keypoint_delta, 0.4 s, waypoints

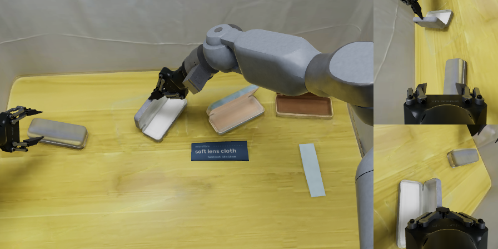R -98 923 577, -64 77 6, -68 -59 44, 0. L -369 888 476, 42 71 57, -4 64 -76, 64. Camera 1012, 0 88 47, 100 0 0

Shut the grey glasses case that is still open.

R520506492501501500501502500 L500500500500497504500502497
